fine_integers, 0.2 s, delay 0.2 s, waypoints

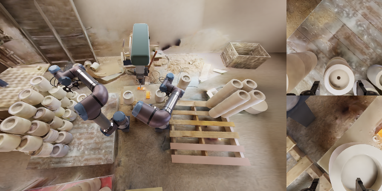R 305 -267 351, 0 0 -100, 71 70 0, 61. L 260 710 488, 0 0 -100, -71 71 0, 62. Camera -356 -5 1403, 52 -1 -86, 0 -100 0
30508,-26667,35146,-12080,-28937,-36,6097,26038,71001,48786,-11990,29013,-15,6200

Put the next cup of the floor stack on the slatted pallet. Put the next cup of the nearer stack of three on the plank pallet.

30515,-26733,35154,-11981,-28976,-54,6095,26660,75337,42300,-11922,29006,98,6137
